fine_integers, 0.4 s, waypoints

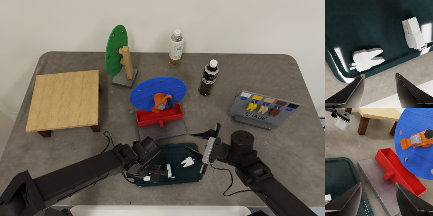R 270 -101 172, 47 80 -39, 88 -35 34, 42. L 175 40 68, -2 -25 -97, -20 -95 25, 38. Camera 1 3 873, 50 -1 -87, 0 -100 1
26971,-10130,17180,-17859,-15294,-14770,4166,17457,4024,6792,28693,-2919,36,3792

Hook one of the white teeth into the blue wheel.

24538,-11633,17268,-16530,-14013,-12712,4208,17796,4256,6711,28247,6716,-935,3790
